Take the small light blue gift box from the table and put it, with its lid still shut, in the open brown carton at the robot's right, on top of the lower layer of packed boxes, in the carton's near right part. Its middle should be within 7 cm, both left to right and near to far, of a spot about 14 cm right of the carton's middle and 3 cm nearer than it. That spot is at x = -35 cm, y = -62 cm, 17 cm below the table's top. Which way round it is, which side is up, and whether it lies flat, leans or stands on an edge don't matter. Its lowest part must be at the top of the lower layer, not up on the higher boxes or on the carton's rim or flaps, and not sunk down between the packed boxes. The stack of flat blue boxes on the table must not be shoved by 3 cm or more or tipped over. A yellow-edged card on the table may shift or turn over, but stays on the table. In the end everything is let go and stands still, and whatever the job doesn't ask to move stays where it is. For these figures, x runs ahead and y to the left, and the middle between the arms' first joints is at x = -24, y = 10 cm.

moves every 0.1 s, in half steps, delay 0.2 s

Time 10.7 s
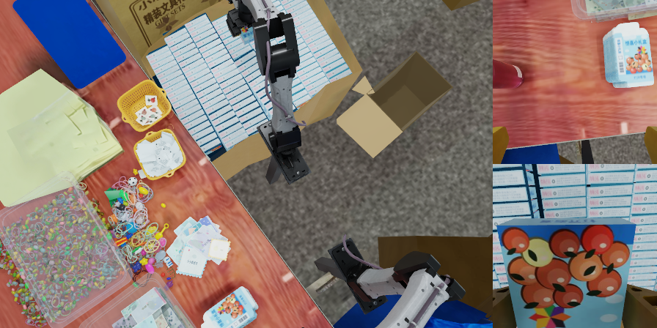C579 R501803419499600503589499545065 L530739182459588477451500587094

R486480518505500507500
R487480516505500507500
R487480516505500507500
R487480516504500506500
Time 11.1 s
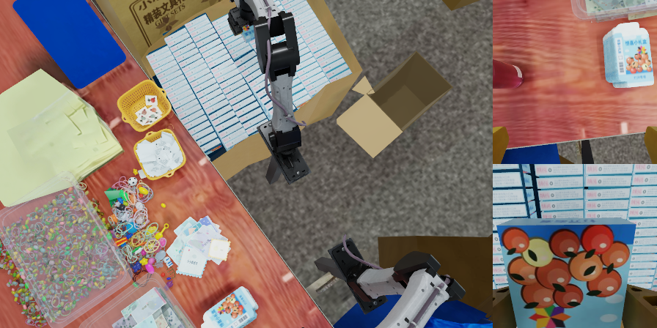C579 R502804420499600503589499546065 L530739182459588477451500587094

R489484512504502504500
R494492508
hold
hold
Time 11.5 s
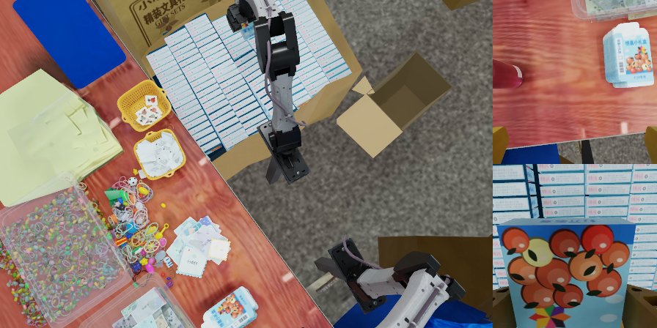C579 R501801422497600505588500547065 L530739182459588477451500587094

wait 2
R497510514
R495522527
R493550553
R491574572
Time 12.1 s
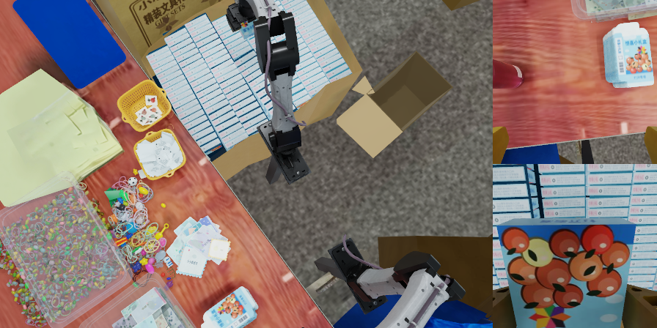C579 R500802423496600505588501547065 L530739182459588477451500587094

R492606581
R492628581
R495642558
R497650541
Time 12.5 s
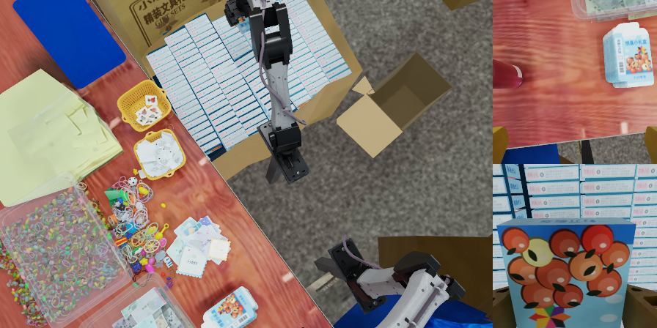C579 R498816435497600505589501546065 L530739182459588477451500587094

R500636518
R503622508
R504594502
R505578498
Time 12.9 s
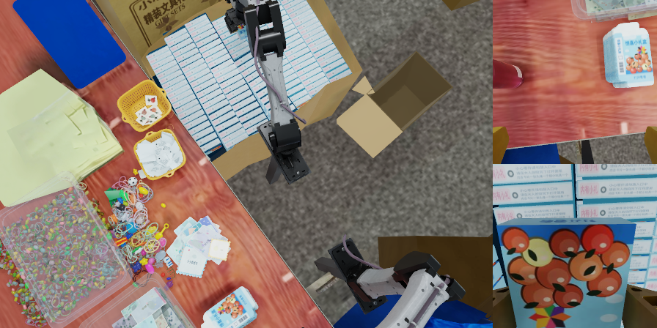C579 R497841441496600505589501545065 L530739182459588477451500587094

R505560494
R505550494
R504534497
R504528500
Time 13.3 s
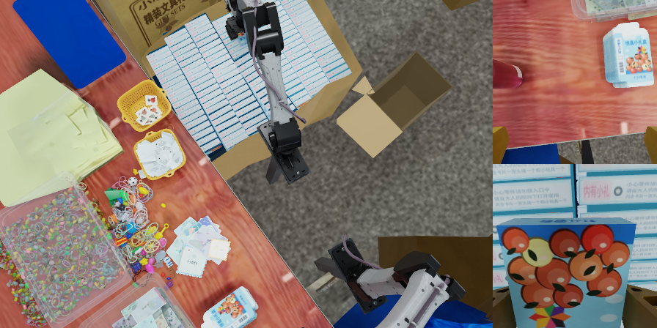C579 R497853441496600505589501545065 L530739182459588477451500587094

R504520500
R504514502
R503508504
R503506504
